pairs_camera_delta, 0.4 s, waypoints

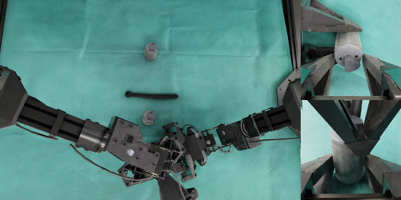R -2 164 759, -93 35 11, -33 -93 18, 33. L 2 150 714, -4 22 98, -86 50 -14, 34. Camera 794, 5 -22 -98

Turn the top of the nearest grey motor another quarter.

R: position x=+2 y=+0 z=+3 rotation rx=+0.1 ry=+0.5 rz=+0.1 grip=-2 | L: position x=+0 y=+0 z=+1 rotation rx=+1.3 ry=-6.6 rz=-29.9 grip=-6
